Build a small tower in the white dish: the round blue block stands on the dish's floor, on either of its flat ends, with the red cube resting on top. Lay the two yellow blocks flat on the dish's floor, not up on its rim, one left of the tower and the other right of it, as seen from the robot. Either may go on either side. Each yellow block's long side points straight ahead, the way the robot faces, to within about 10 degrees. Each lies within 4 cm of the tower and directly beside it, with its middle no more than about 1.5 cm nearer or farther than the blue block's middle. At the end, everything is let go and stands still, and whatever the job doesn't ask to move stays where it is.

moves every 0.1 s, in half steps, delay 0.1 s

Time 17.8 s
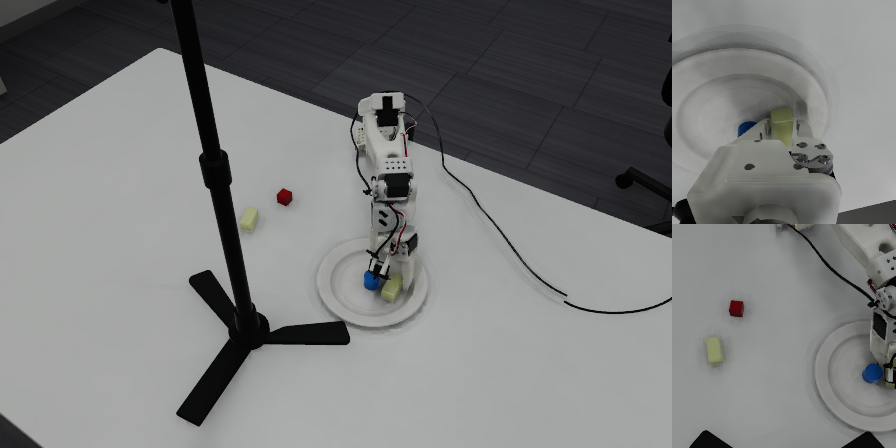C547 R523678381501594466415519549025

R506502502
R506490502
R506478500
R506462500
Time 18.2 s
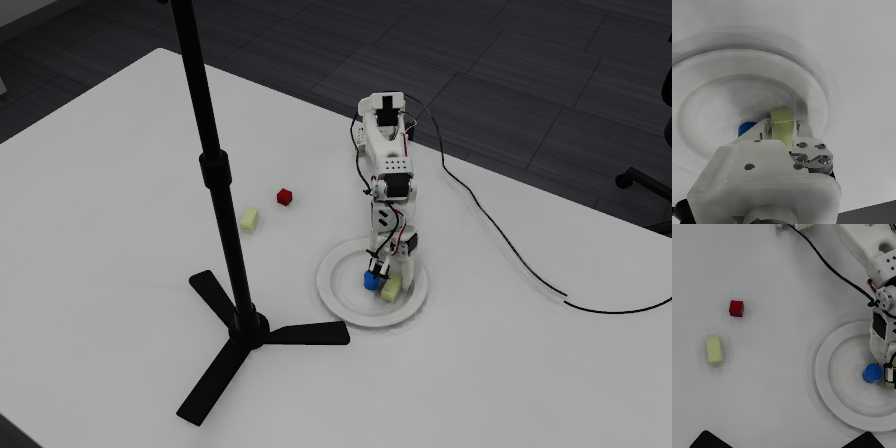C547 R523677381501594467415518550025

R504450500
R490454501500516496500
R476464501502530492500
R454482507505548490500
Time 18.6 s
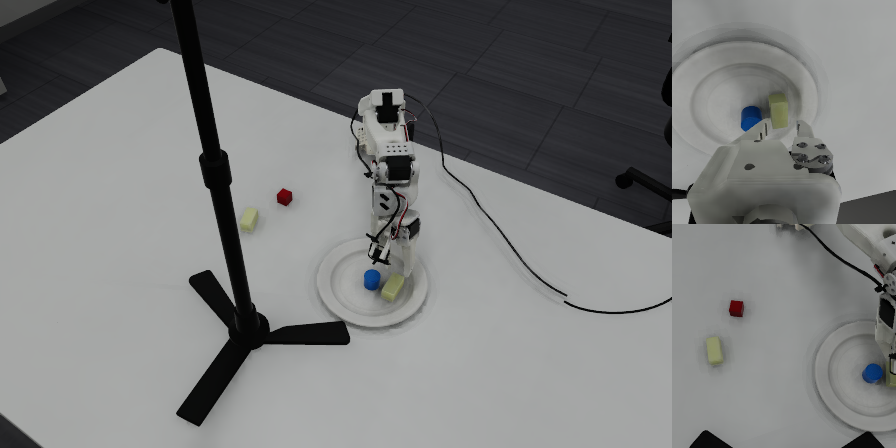C547 R521667381500594466421521557025

R436496510505564486500
R423502519509580483500
R417502523509588481500
R408500534507598480507
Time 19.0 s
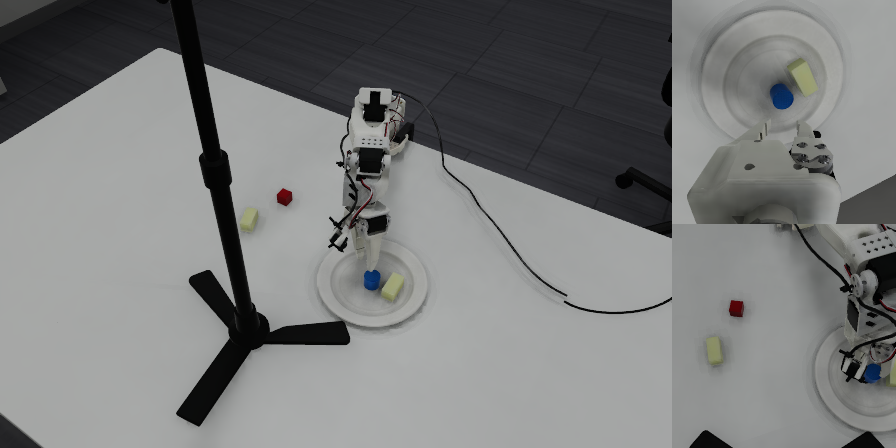C547 R505667384495596472467525591025

R406500540505606480507
R407500550507610480505
R411502555507612480500
R416502561505612482500
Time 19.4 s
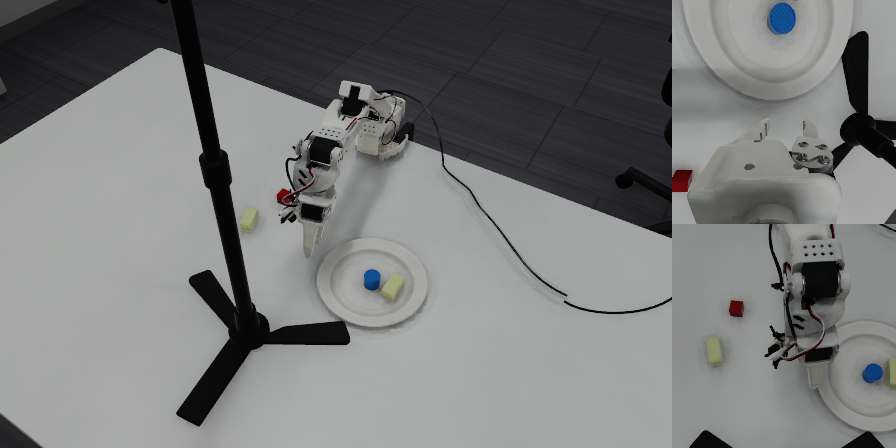C547 R485666394490598480547522585032

R422504565505610482500
R432504566503604484500
R440502566501598488500
R454506561503586488500
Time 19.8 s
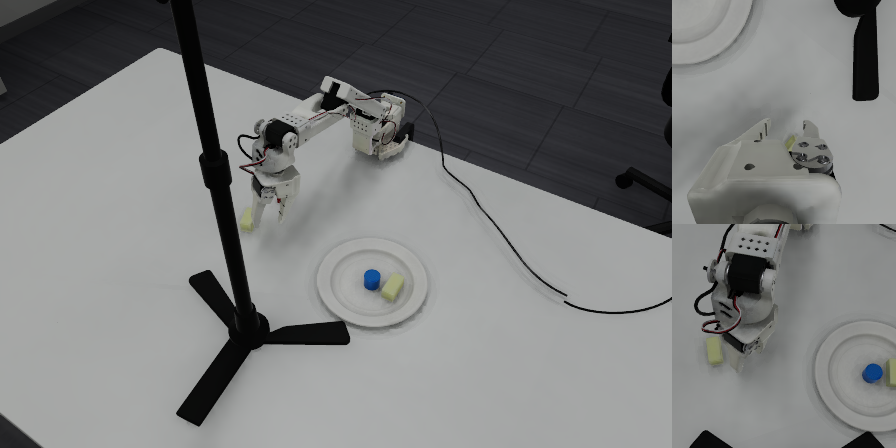C547 R470667407489599488595513527032

R461508558503576490500
R473514544504560492500
R480518535504548492500
R491514519504526494500
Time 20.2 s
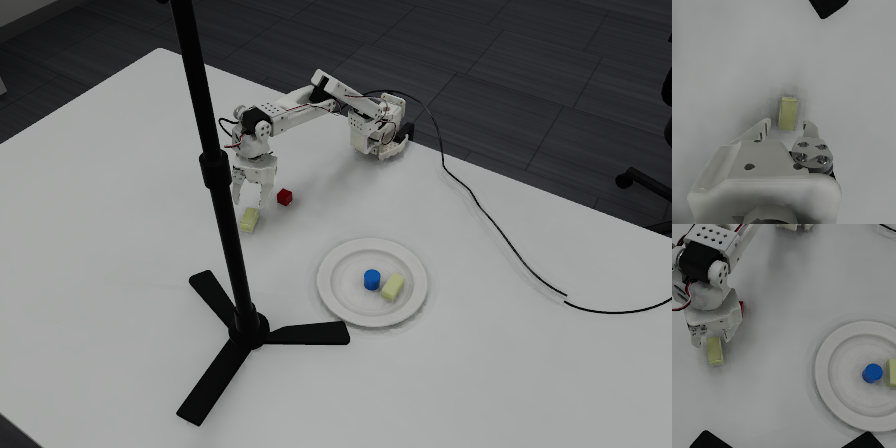C547 R463668417491599493598507481032

R499514510504510496500
R502508504
R502504504
hold
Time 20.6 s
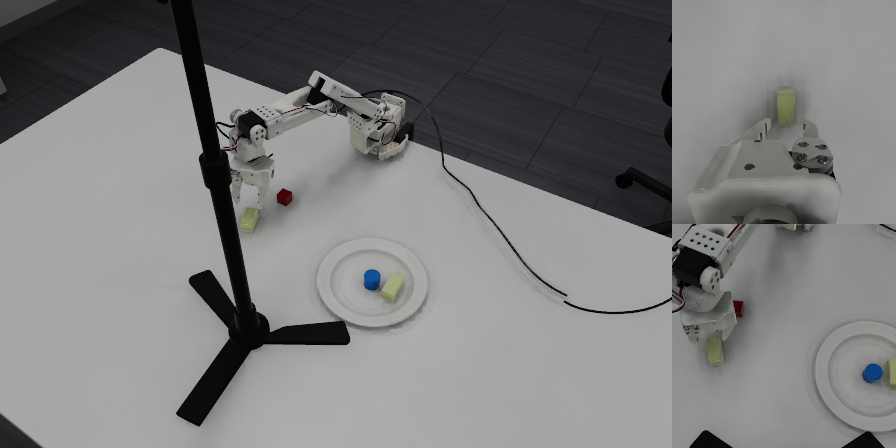C547 R463671418494600496597505477032

hold
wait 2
R500504500500504500500
R502510500
R502520500500504498500
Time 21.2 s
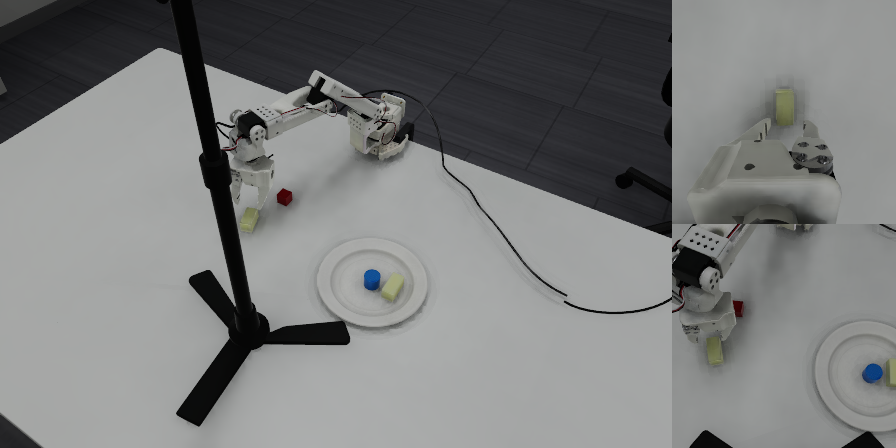C547 R463671418494600496597505476032

R502526502
R502528502
R504530504504500496500
R502524502
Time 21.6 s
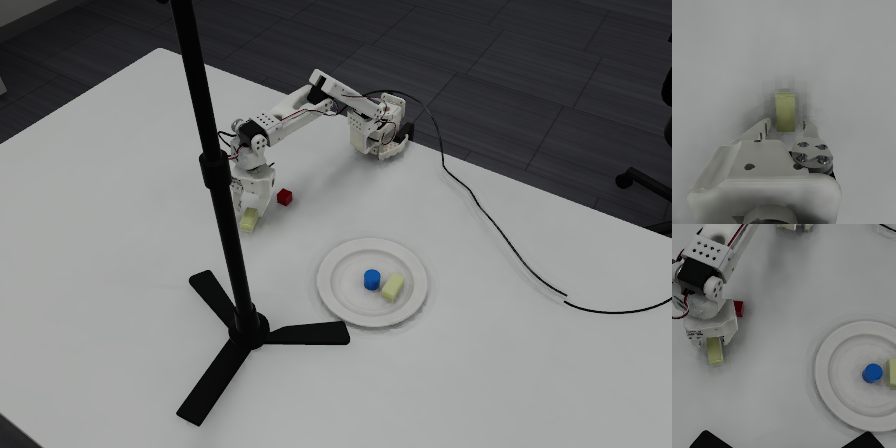C547 R463676418493600495597505474032

R502520500
R502512500502500498475
R502506500502500498475
R502502502500502500483
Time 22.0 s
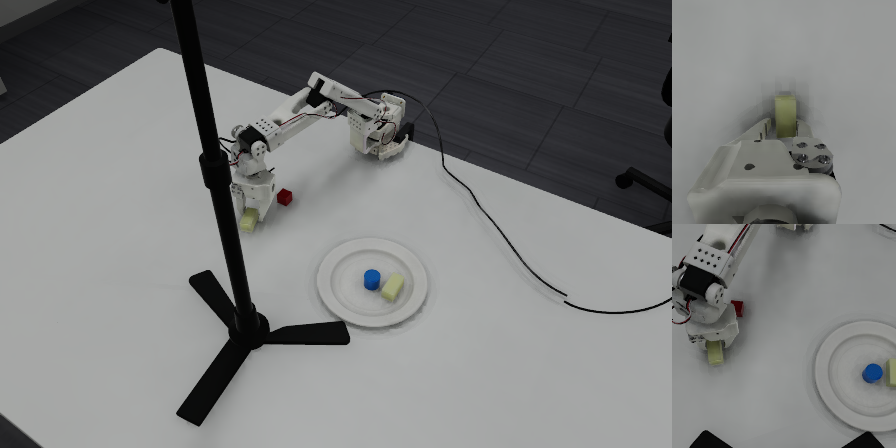C547 R463678418495600496597504474014

R502504502502500498494
R502504502502500498494
R500502500500500500494
R502492502
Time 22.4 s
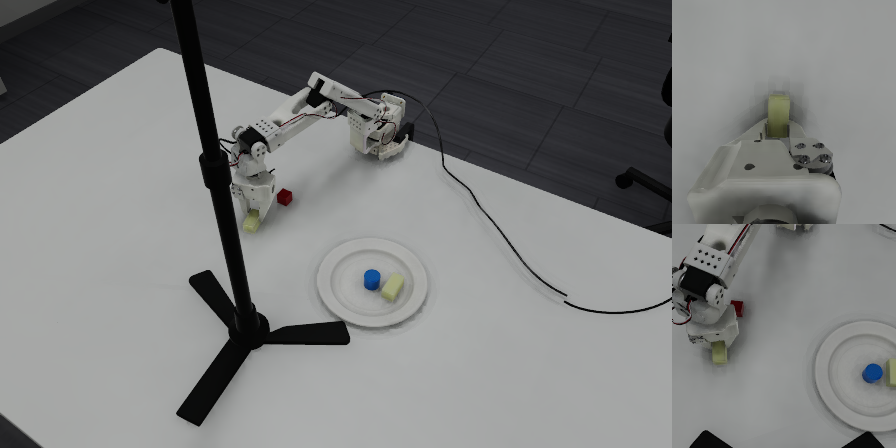C547 R463678418494600496596504474014

R502480502
R502464500
R502452498
R515454477496504504490
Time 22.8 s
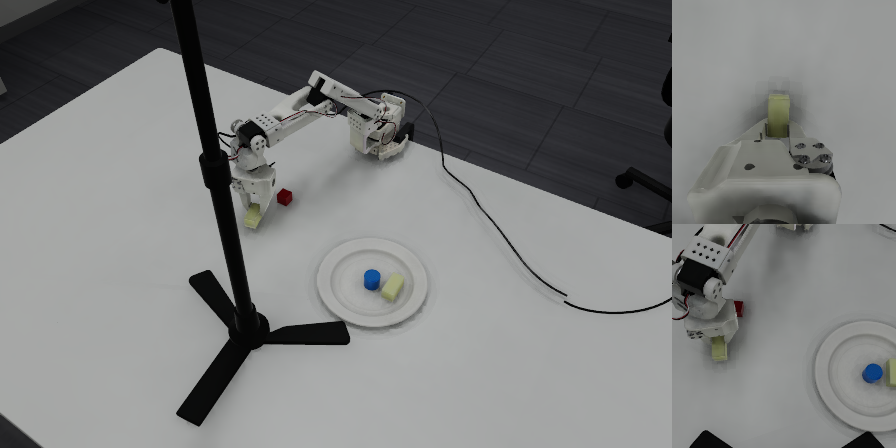C547 R463672419495600497596504474014

R530464460492510504490
R558478436492512502490
R577488419490516501490
R601496416490518497490
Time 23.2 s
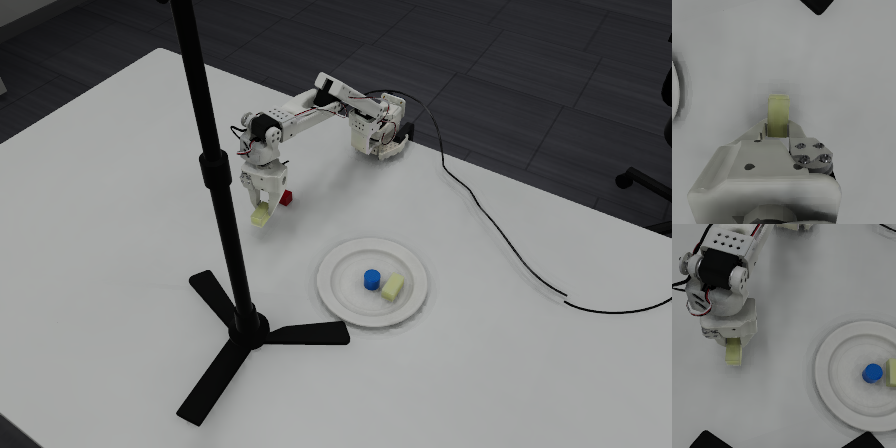C547 R473667407492599490592504461014

R611500421490520495490
R618506435492520492490
R619510445492520492490
R602512462494514492490
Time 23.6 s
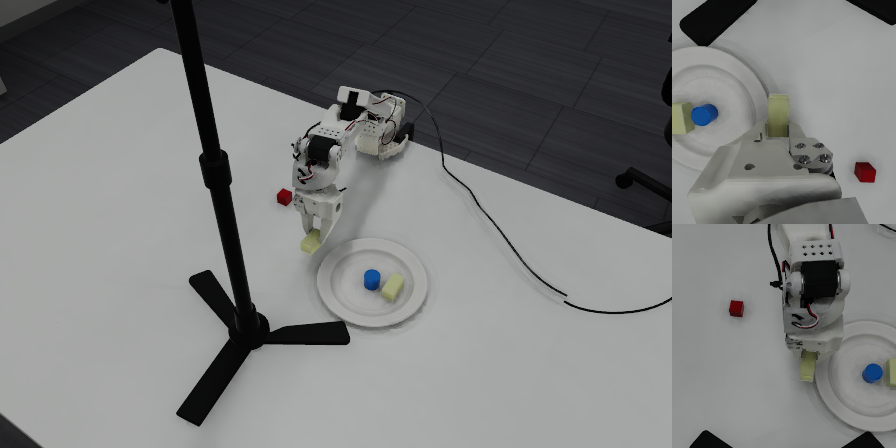C547 R496667393495599485583495445014

R585514475494510494490
R551510487496506496490
R528508496
R508504500
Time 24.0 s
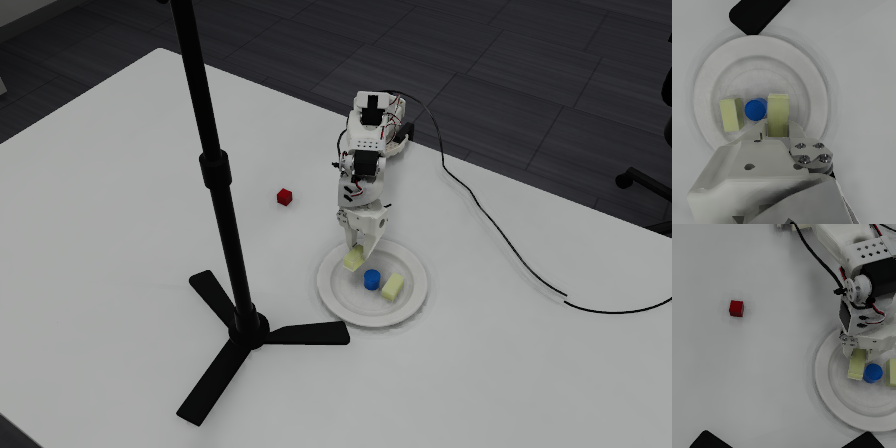C547 R507669390497598482580491441014

R506502502
R506500500
R506500500
R506502500
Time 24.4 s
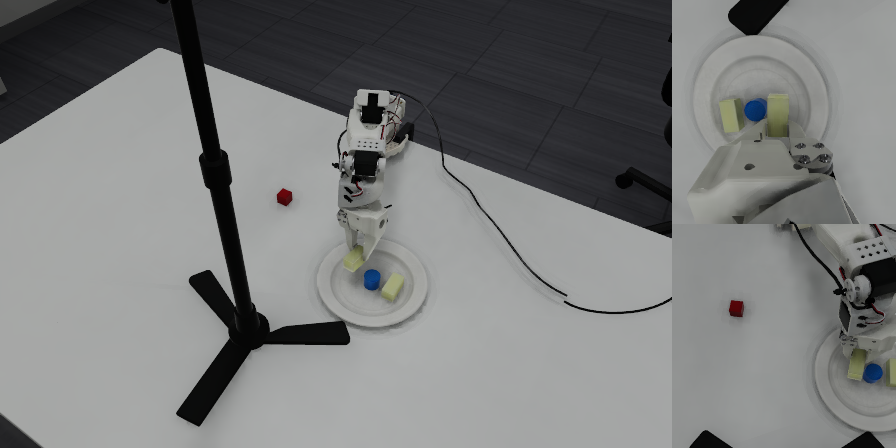C547 R507670390497598481580491441014

R506500500
R506502502
R506500500
R506500500
R506502500
R506502500
R506502502
R506502502
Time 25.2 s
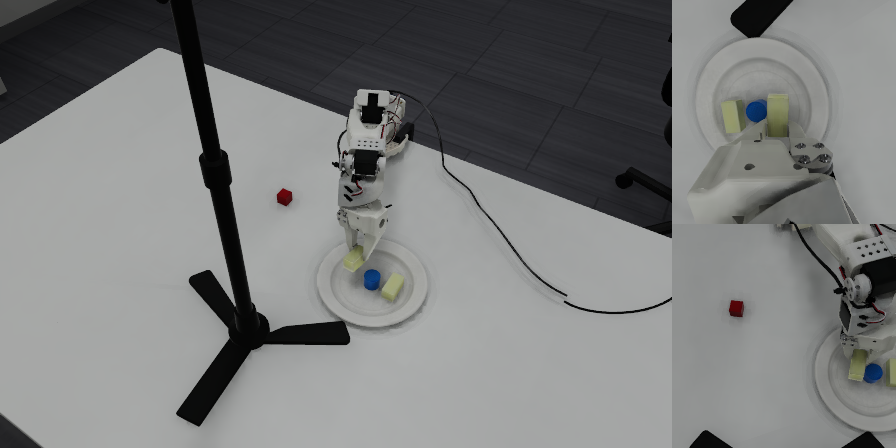C547 R507669389497598480580491441014

R506502504502500500490
R506502506502502498490
R506506506500502500490
R506512506502502500490
R508522506
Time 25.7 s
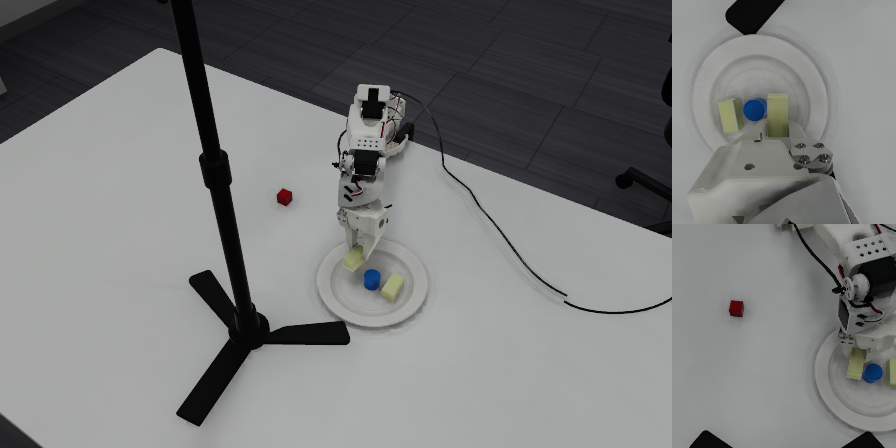C547 R507671391497598482578491438014

R506526502
R506532502
R506530500502498500490
R506524502
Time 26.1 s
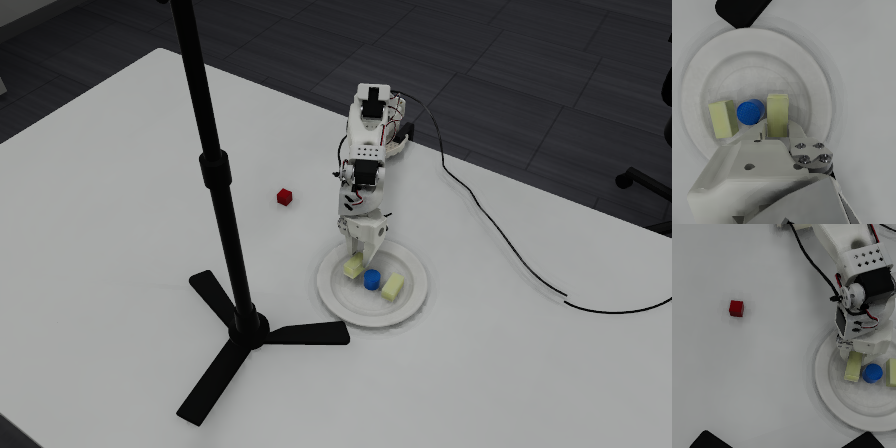C547 R507675390497598480578490438014

R506522504
R506514502504498500514
R506508502504498500514
R506504502502498500511
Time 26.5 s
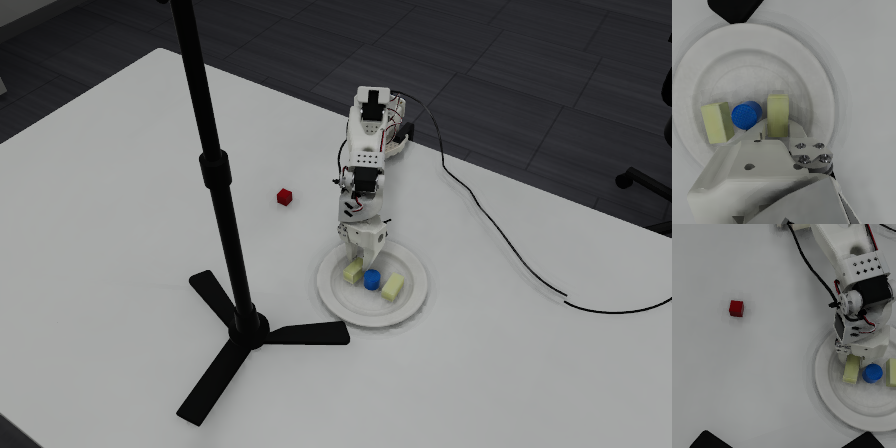C547 R508678390497598481578490438023

R504504502
R504504502
R504502502
R504502502
R504490502
R504478502
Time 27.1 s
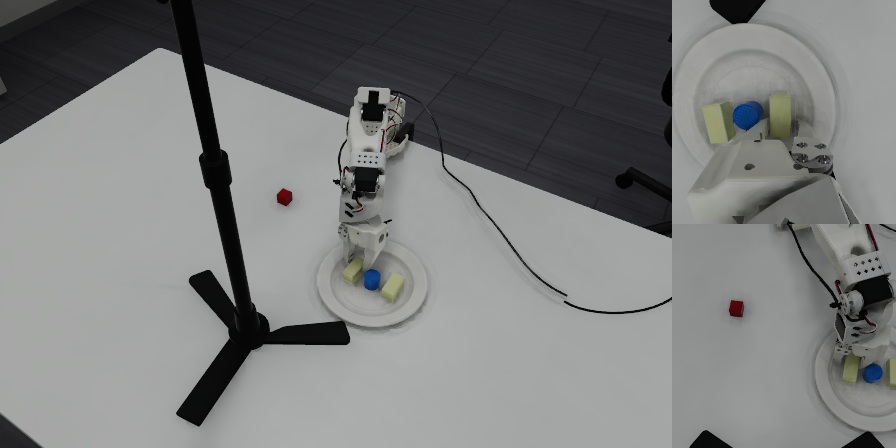C547 R508678390498598482578491438025

R502462504
R498446500
R475452514498498502500
R452464529496498504500
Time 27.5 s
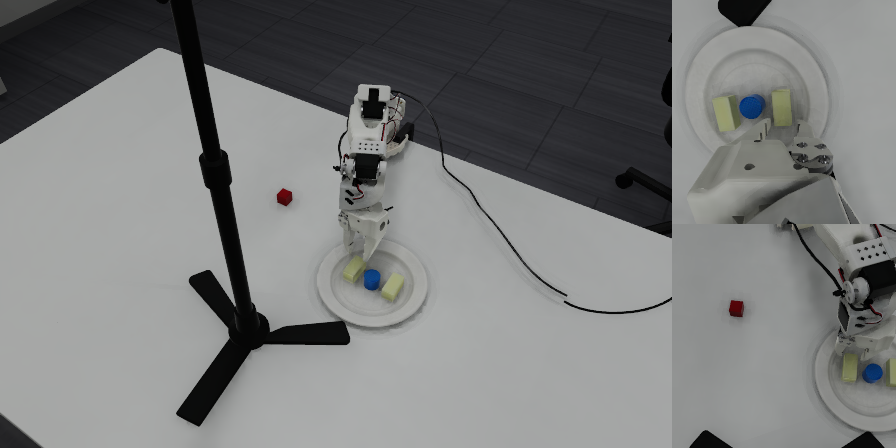C547 R507669391497598482579491439026

R427484554496498506508
R418500569497496510508
R417504589501498510505
R424502597501498512500
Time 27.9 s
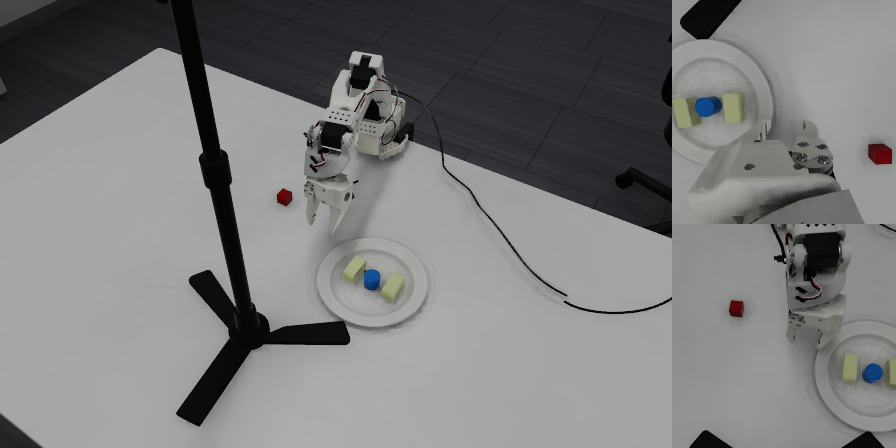C547 R490667405490597479580495440033

R438506598501500512500
R452510595503500512500
R469512580503498512500
R482516565503498510500
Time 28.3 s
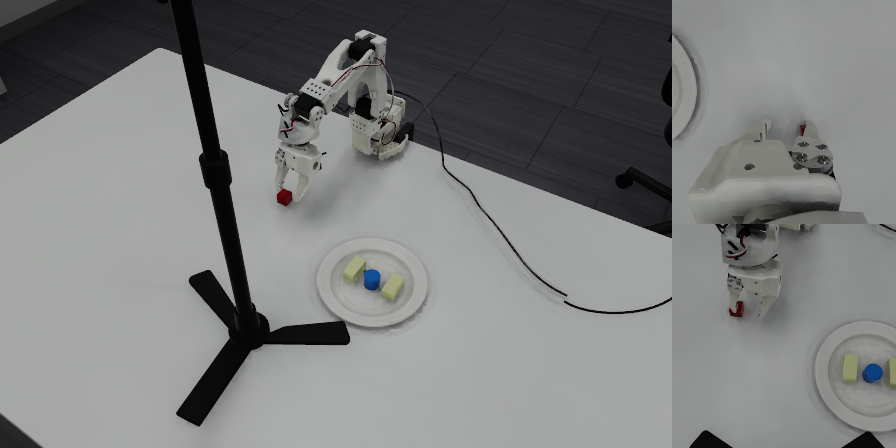C547 R478668424481596480580504441033

R492514539
R497510518
R498506504
hold
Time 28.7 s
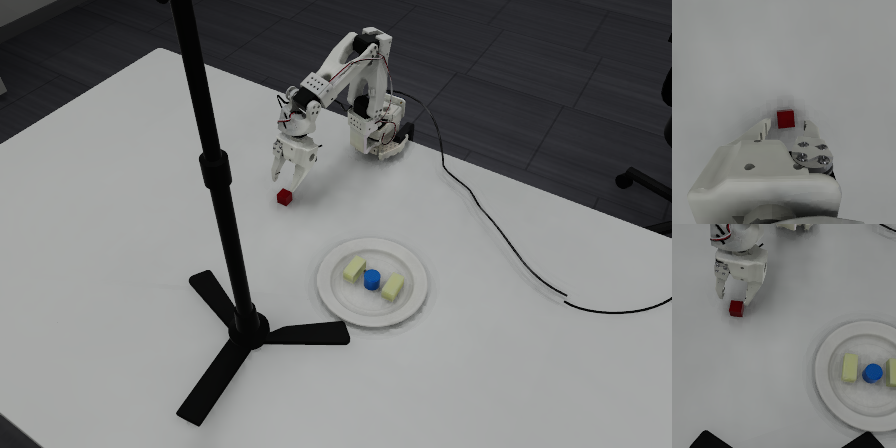C547 R477670430478596481580506440033

hold
hold
R500506502
R500510502502498500500
R502520504
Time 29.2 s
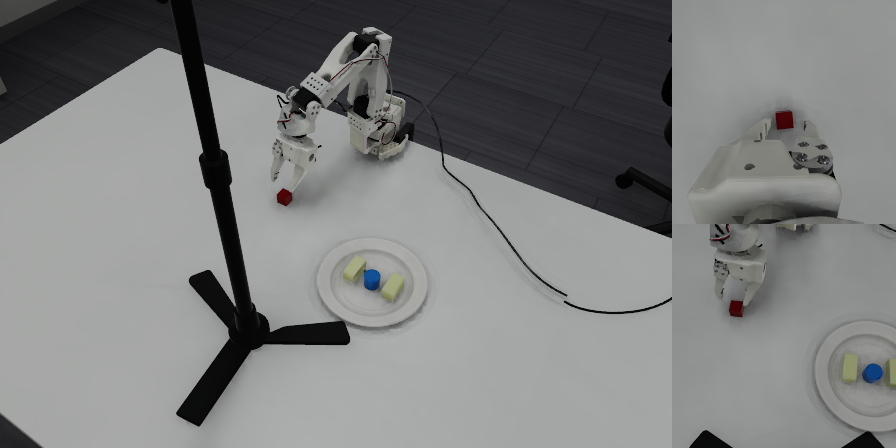C547 R477670430477595480580507441033

R504528504502498500500
R504532504
R502532502
R502526502
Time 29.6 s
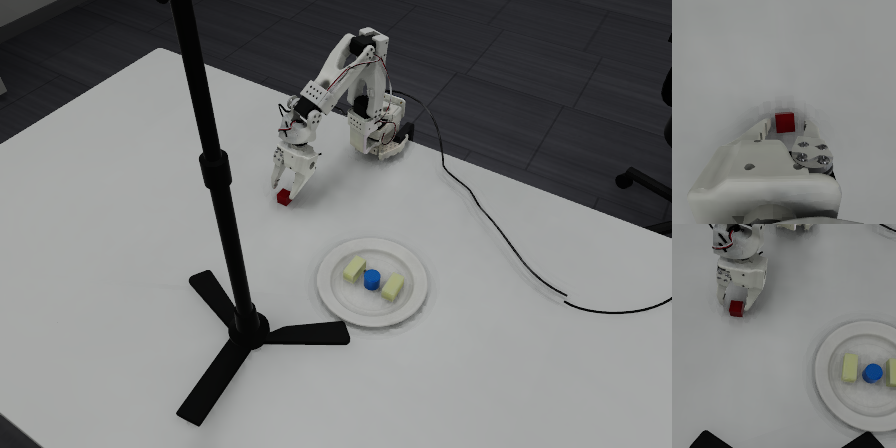C547 R477676430476595480581508442033

R502518504
R502510502502500498476
R502506502502498498476
R502502502502498498484
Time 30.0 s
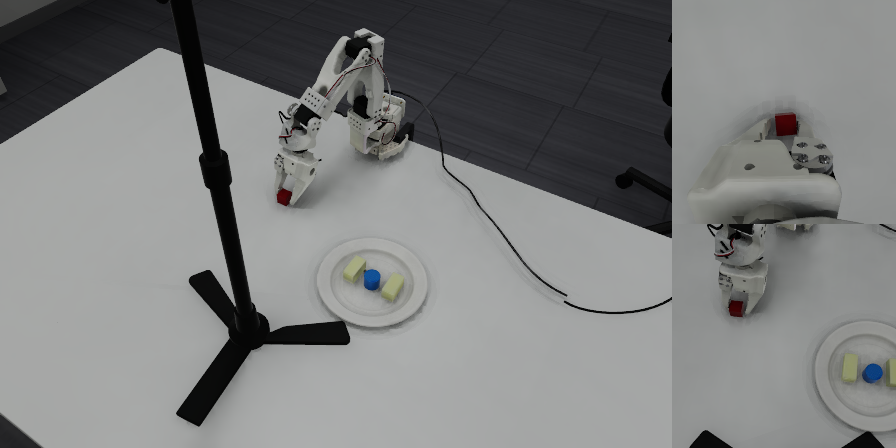C547 R477678430477595480581508442019

R502502502502500498491
R502502502502500498491
R502502502500500500491
R502488500
R502476500
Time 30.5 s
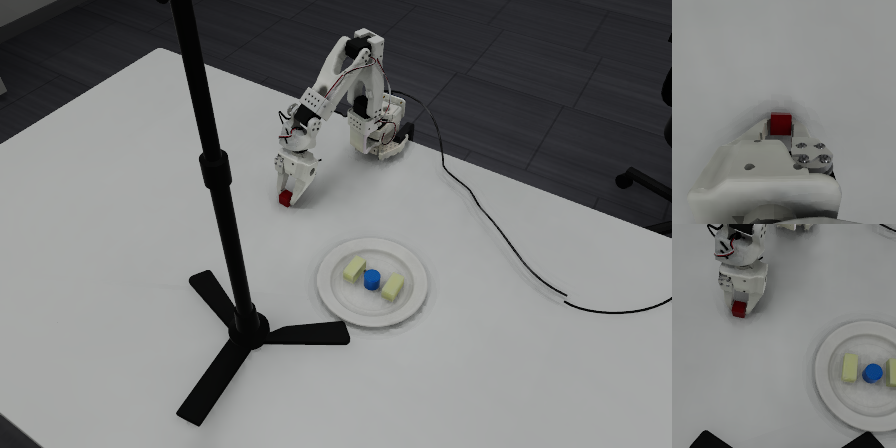C547 R477678430477595480581508442019

R502458498
R500444494500498500490
R502448466498484502490
R509462443498474502490
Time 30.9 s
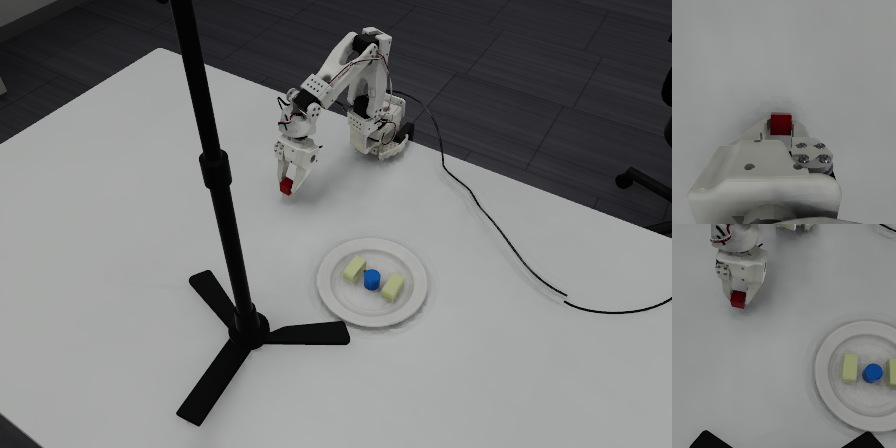C547 R477669429478596480583507444019

R527480412498460502490
R540494393500452502490
R565500380500444500490
R583500377498442502490
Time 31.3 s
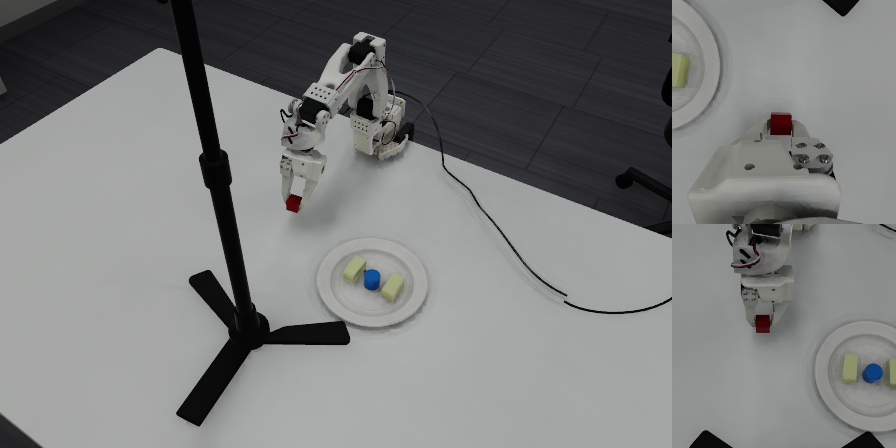C547 R485666408484595473596508473019

R601502386498442502490
R610506399498446502490
R603508422498454500490
R593510442498462500490
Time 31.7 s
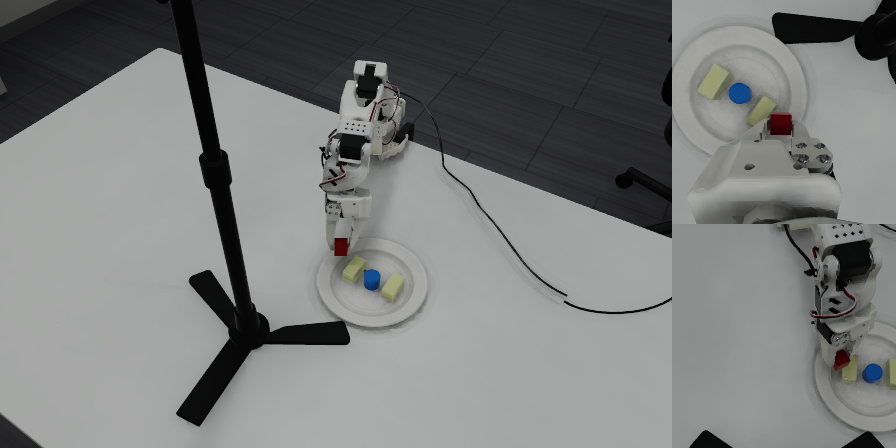C547 R505667387495594467599509511019

R558508468500478500490
R531508486500488500490
R512504495
R506502500
